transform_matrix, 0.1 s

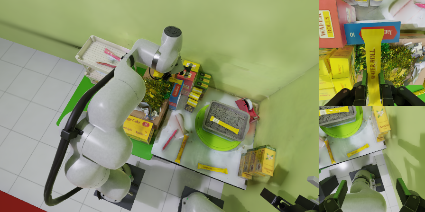R 149 -369 506, 25 -7 -97, -26 -96 0, 91. L 589 147 290, 0 0 -100, -100 2 0, 23. Camera 107 26 1134, 33 12 -93, 34 -94 0
right matrix: 0.931 -0.263 0.252 0.149 -0.254 -0.965 -0.070 -0.369 0.262 0.001 -0.965 0.506; gripper: 0.091
left matrix: -0.016 -1.000 -0.003 0.589 -1.000 0.016 0.004 0.147 -0.004 0.003 -1.000 0.290; gripper: 0.023

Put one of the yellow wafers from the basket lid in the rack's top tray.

right matrix: 0.932 -0.263 0.251 0.149 -0.254 -0.965 -0.070 -0.369 0.260 0.002 -0.966 0.506
left matrix: -0.021 -1.000 0.003 0.586 -1.000 0.021 0.004 0.198 -0.004 -0.003 -1.000 0.297
